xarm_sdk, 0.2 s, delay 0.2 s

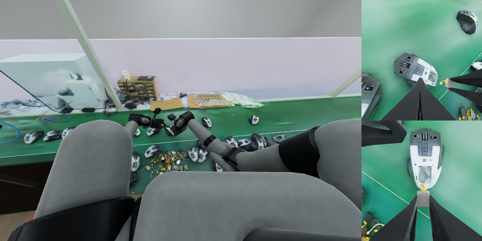R 520 100 66, 31 31 -90, 66 -75 -4, 18. L 564 179 88, 44 -58 -69, -42 -81 41, 0. Base. Camera 64 61 654, 70 0 -72, 1 -100 1
right.set_servo_cartesian([519.9, 99.6, 65.9, -177.6, -26.0, 40.0])
right.set_gripper_position(167)
left.set_servo_cartesian([563.9, 179.0, 87.9, 148.8, -36.7, -7.8])
left.set_gripper_position(0)
base.move(0.0, 0.0, 0.0)

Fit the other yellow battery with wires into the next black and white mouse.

right.set_servo_cartesian([530.7, 104.0, 64.1, -178.0, -26.5, 40.4])
right.set_gripper_position(103)
left.set_servo_cartesian([564.0, 175.9, 84.5, 148.8, -36.6, -7.8])
base.move(0.0, -0.1, 0.0)
